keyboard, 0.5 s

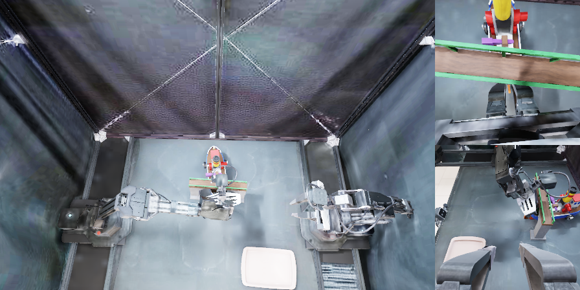R 272 927 218, -77 64 2, 3 0 100, 28. L 26 1179 341, -6 81 58, 99 -1 11, 7. Camera 1251, 1 90 44, 100 -1 0

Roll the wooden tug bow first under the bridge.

L> a1 r1 w3 z16
